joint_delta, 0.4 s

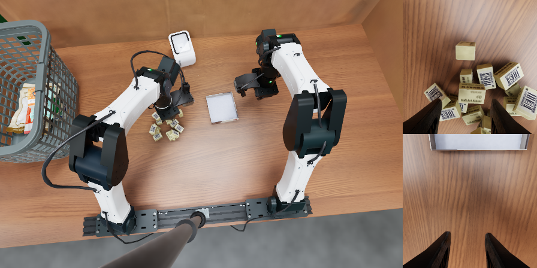R joints 1 119 99 -73 0 -92, 392 -244 101, -1 -1 -100, 100 6 -1, 31. L joints -23 116 88 -58 -1 43, 364 88 76, 7 -3 -100, -92 -38 -6, 44. Camera 20 -10 824, 32 -2 -95, -9 -100 -1

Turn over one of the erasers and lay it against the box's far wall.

R500500499501500500499 L503499473518493541499
